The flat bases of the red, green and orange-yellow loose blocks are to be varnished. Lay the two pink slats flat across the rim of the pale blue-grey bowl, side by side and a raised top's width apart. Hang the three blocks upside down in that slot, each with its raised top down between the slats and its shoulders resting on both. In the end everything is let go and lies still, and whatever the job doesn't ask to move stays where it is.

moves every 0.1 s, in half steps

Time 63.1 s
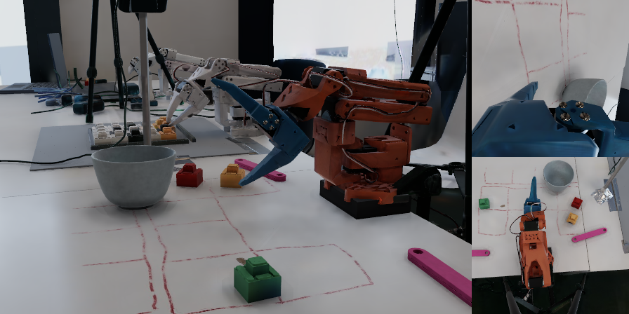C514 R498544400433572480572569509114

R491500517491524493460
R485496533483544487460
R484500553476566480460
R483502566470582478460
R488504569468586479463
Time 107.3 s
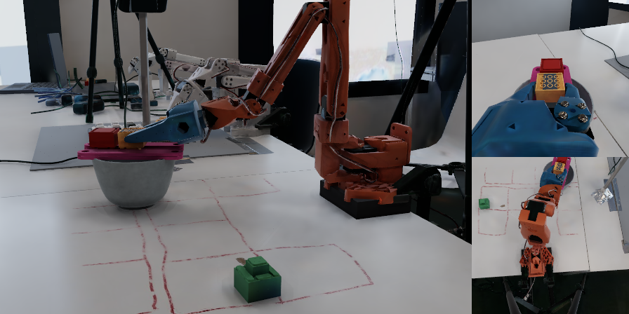C514 R465536415403525502498497400031

R500500500502500500518
R500500496500498500515
R500500494
R510496495
R520490498502498496500
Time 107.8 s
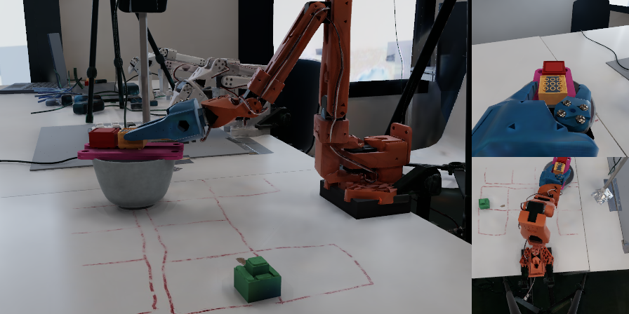C514 R466534414403524501499497400046

R528478500
R532470499
R535466485505492492500
R536468473509486487500
R525488434528462472500
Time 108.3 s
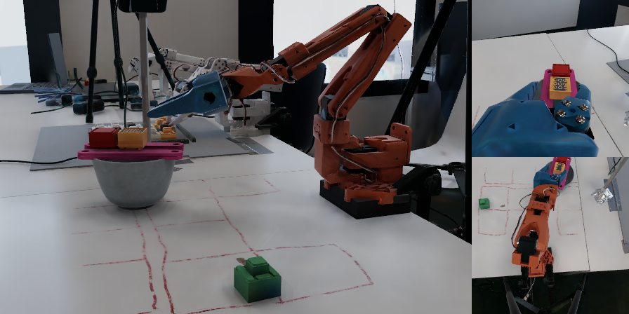C514 R474528409406535493508503400046

R516514400544440452500
R519520390548432454500
R530528395551430456500
R540530400553426458500
R546528404553426462500
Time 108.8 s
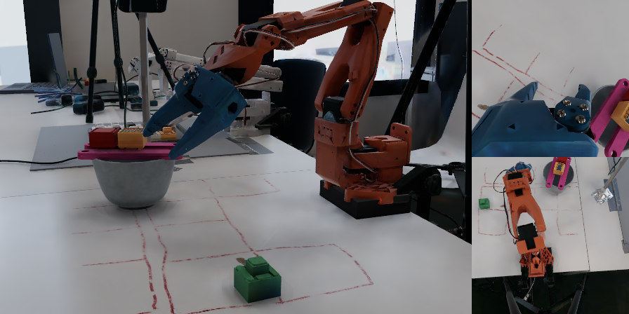C514 R481534382443576470570526434046

R555528411551424466500
R561528417552422468500
R568528422550422470500
R574528428550420470500
R573530440548426474500
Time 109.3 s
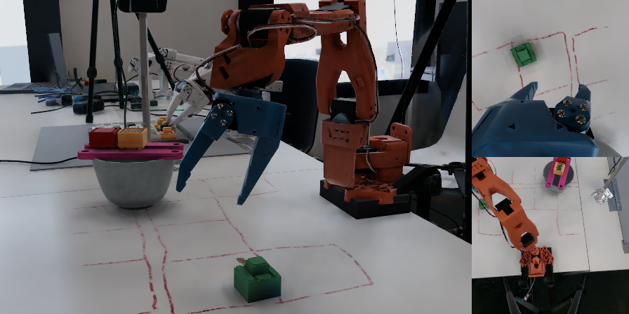C514 R498540361486598486599515508046

R572534448544430476500
R546540472533456481500
R519544490521482488500
R506524502512494495500
R502508504
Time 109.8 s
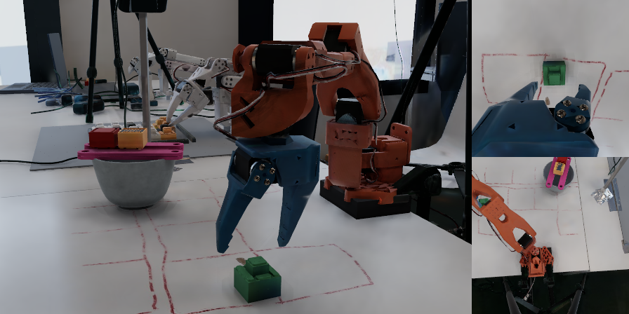C514 R506548355499600505594499535046

hold
hold
R502506502
R502516502500498500500
R500532500
R502546502502498500500
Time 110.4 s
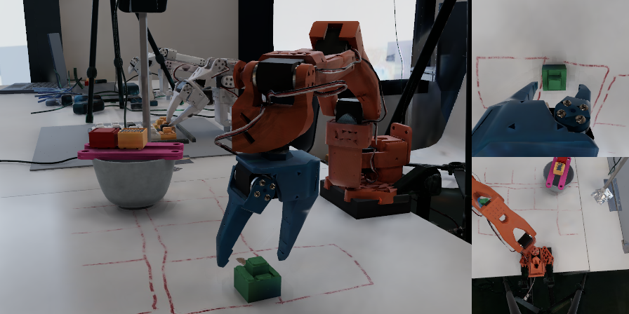C514 R506553355498600504594500535046

R502536504
R502524506
R500510502
R502506504
R500504502
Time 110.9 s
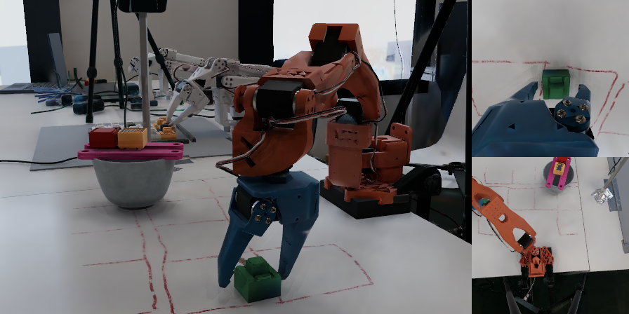C514 R506557356499600505593499536046

hold
hold
hold
hold
R494500504502502500460
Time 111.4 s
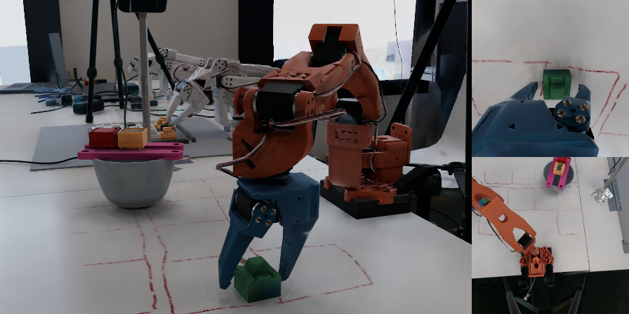C514 R506557356499600506593499536041

R491500507502506500460
R492500505500504500465
R496500504500502500470
R496488502498502500470
R496476496496502502470
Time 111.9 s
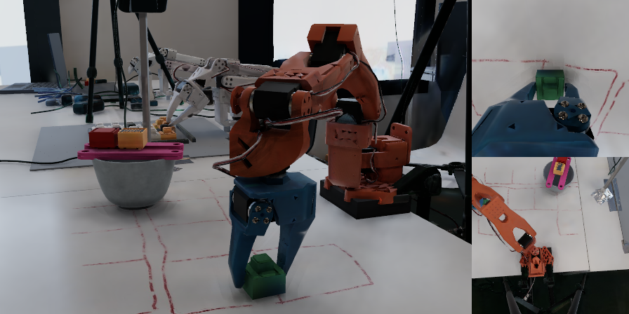C514 R505556356499600505594499535030

R492452503492510505490
R491434511487520507490
R481452518463540519490
R474484526448556524490
R471496536436566525490
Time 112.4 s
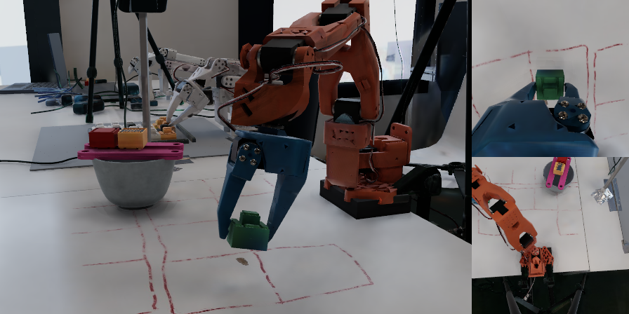C514 R501547359482596478598519503030

R469494539430568526490
R473494542426566522490
R473494544419564521490
R479496542425554518490
R483500539433544513490
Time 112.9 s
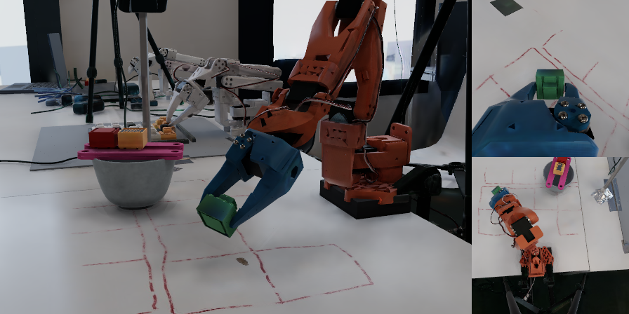C514 R494546369443558442578516439030

R487504533441536511490
R491514533448530508490
R494526521468516505490
R497542510490508499490
R496534502
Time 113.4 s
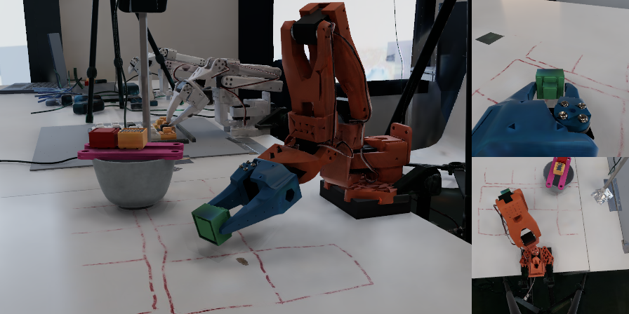C514 R493551374430536438566499425030

R496524500
R498512500
R498506502
R496500500
R496498500
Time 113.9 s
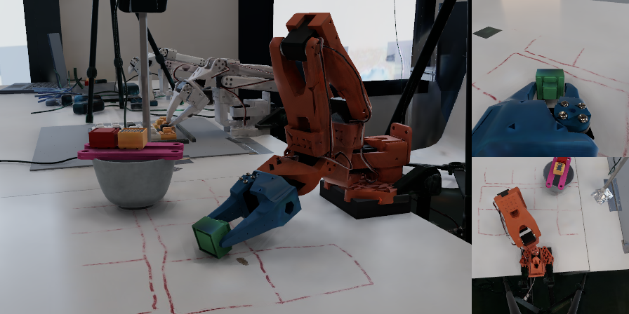C514 R493554374430536438566499425030

R496496500
hold
hold
hold
hold
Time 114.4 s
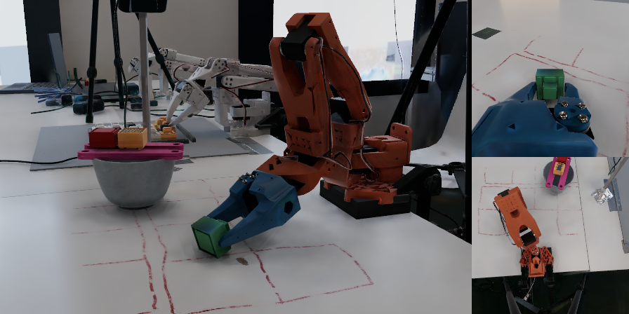C514 R493554374430536439565498424030

R498500500498500502514
R498498500498500502512
R504500496500498500511
R509502489500494500500
R510502495511496489500
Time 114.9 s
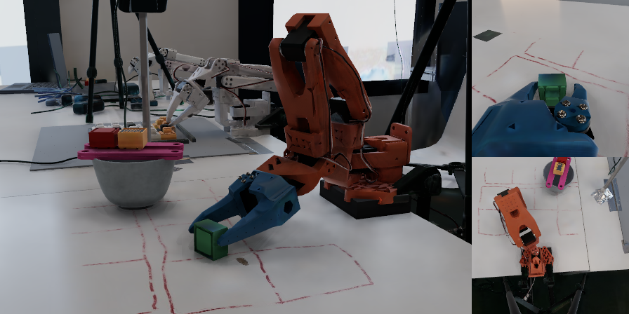C514 R492554373430536438566498425041

R510506501524498476500
R504498500528500470500
R502496494529500468500
R500494494533500463500
R500496494539500459500
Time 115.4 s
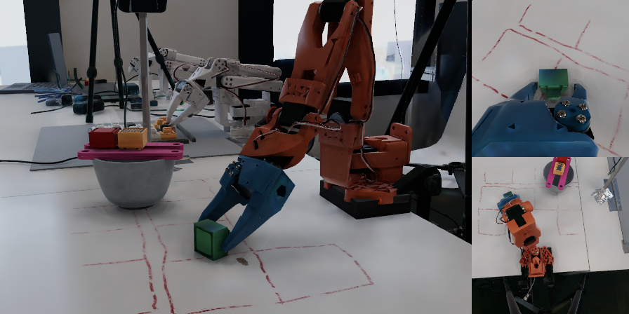C514 R494556374450575457565499424041

R502498496546500452500
R504502498554500445500
R504506500557498441500
R504506500556498443500
R504506500548498450500
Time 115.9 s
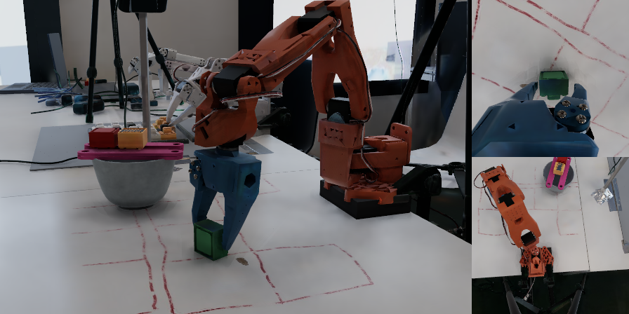C514 R495556375496600501564503424041

R504506500543494456500
R504506498528494470500
R504508498517496483500
R502506498507496491500
R502504498504496496500
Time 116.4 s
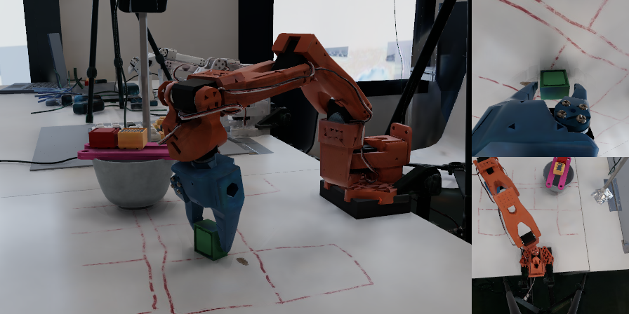C514 R495556375514597518565505424041

R502504498
R504504500
R504504500
R502504500
hold
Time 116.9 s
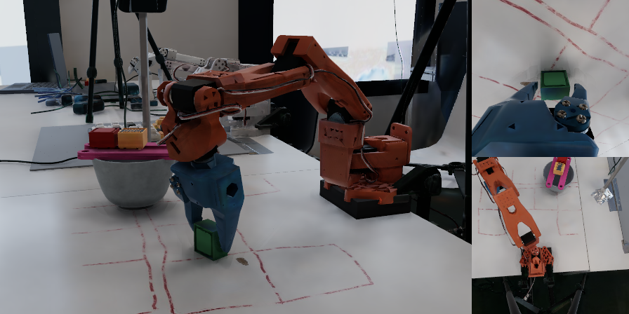C514 R495556375515597519566505425041

hold
hold
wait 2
R496500504500504500460
R491500511500508500460
R493500509500506500470
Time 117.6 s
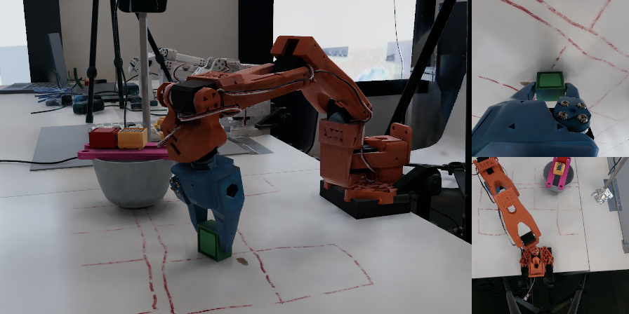C514 R495556375515597519566505425031

R495500506500504500470
R496492502495502506470
R494482500491504511490
R490458503476506526490
R486442505465508539490
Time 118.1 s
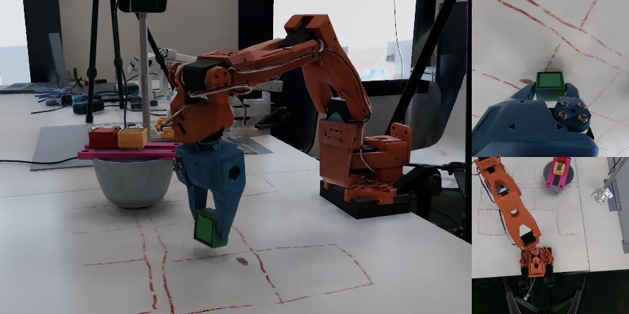C514 R494551375503600507564504423031

R469434539454526554490
R449438568449542568490
R449438590452550574490
R455440594458552580490
R464442599465550583490
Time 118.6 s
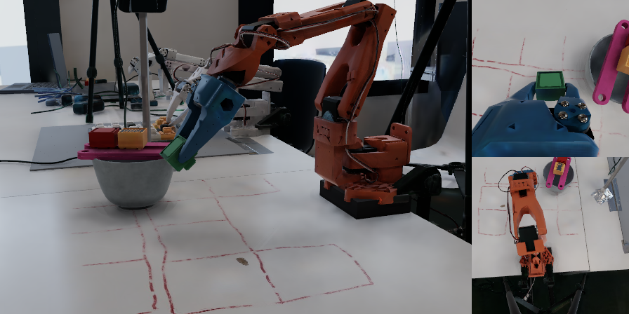C514 R483537392445581480535501406031

R472442605473552586490
R482456600481548584490
R488470595488546579490
R485500557496528545490
R478524524497512514490
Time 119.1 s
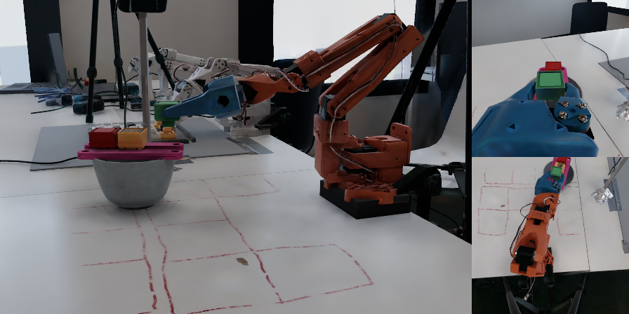C514 R477529414403524500499498400031

R483528507
R493520507
R494504504
R498498504
R498494504
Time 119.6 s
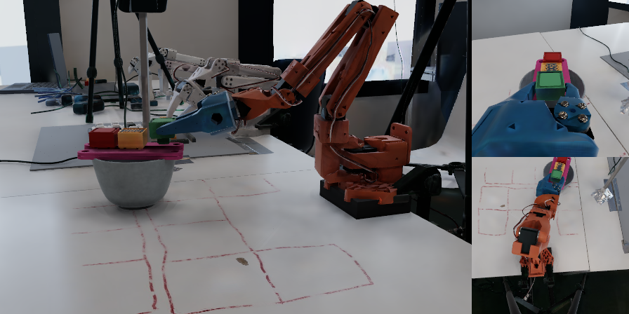C514 R475533414403526501499498400031

R498496504
R498494504
R498494504
R498496502
R498496502
hold
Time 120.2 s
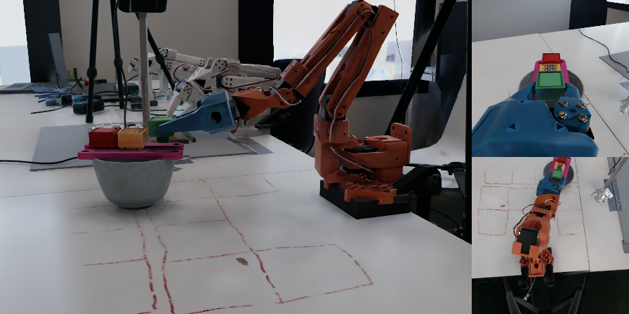C514 R475533415403526501498497400031

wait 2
R498506500
R498516500
R500522502
R502518500
R500516500
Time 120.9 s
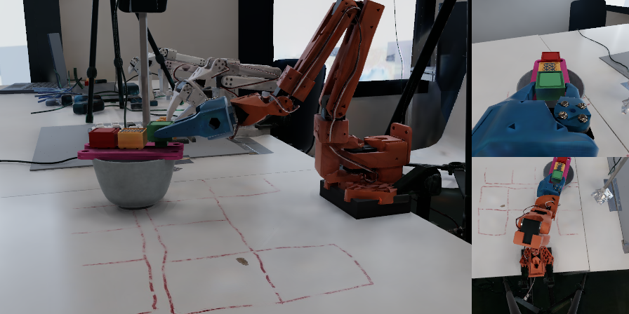C514 R474534415403523502498497400031

R500516500
R502512500
R502506500
R500504500
R502506500
R502506500
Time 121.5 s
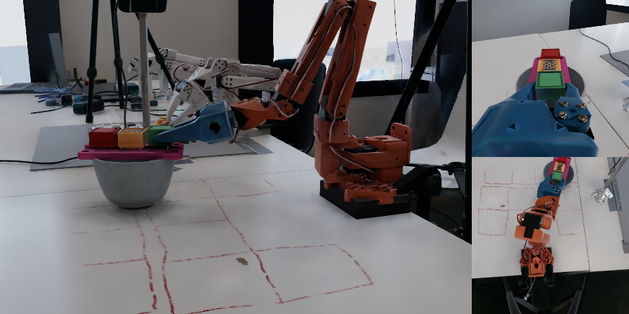C514 R474535415403524502498497400031

R502506500
R502504500
hold
hold
R500500500500500498514
R500502500500500498513
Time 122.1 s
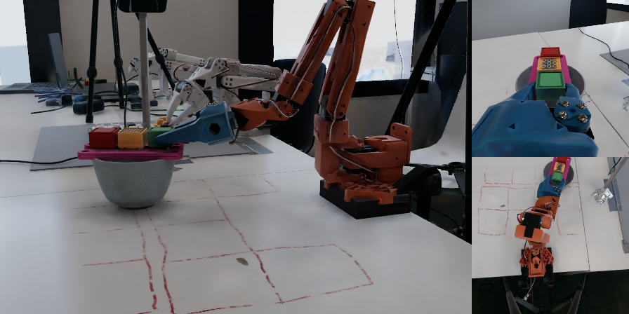C514 R475536415403524502497497400036

R500502494500498500511
R499500488500494500500
R509494491
R518488495500498498500
R524482498
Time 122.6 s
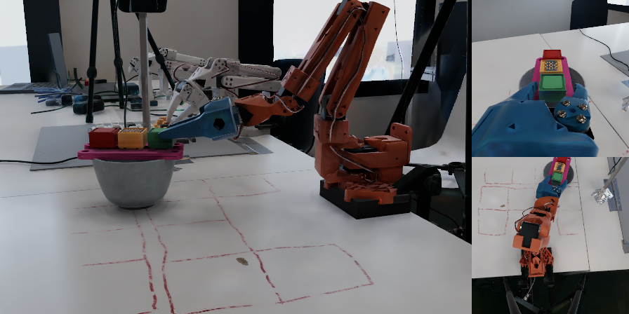C514 R476534414403524501498497400042

R522476498
R526474498500498496500
R532476497499498490500
R532474495499498492500
R530474496500498494500
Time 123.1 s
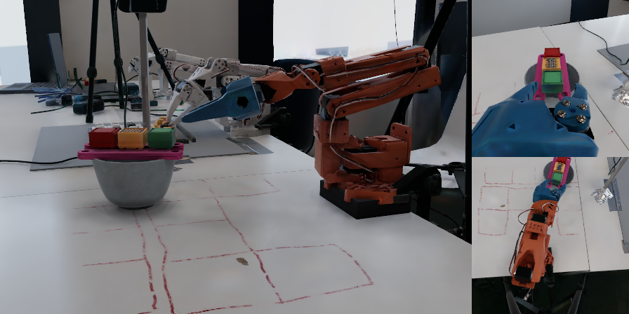C514 R484529414406533500498496400042

R524480496500498494500
R518484497500498496500
R508492497
R502494498
hold
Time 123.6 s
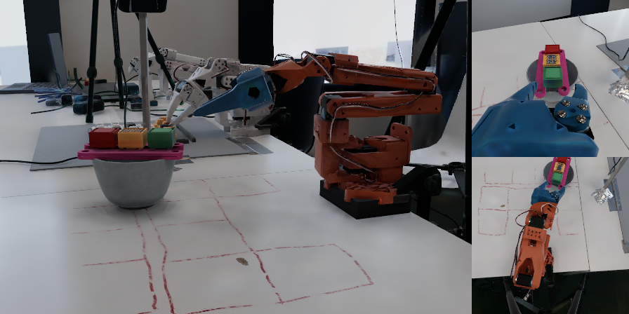C514 R487527414407536500498496400042

hold
hold
hold
hold
hold
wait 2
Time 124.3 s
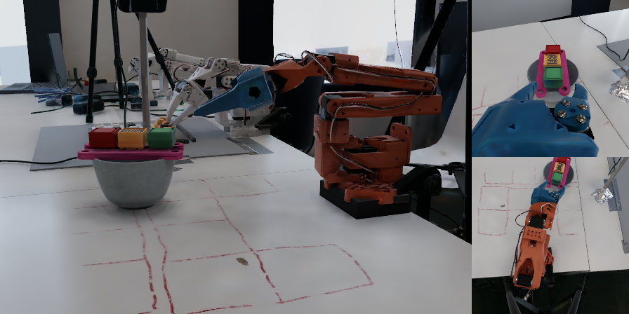C514 R487527414407536500499496400042

hold
hold
hold
hold
hold
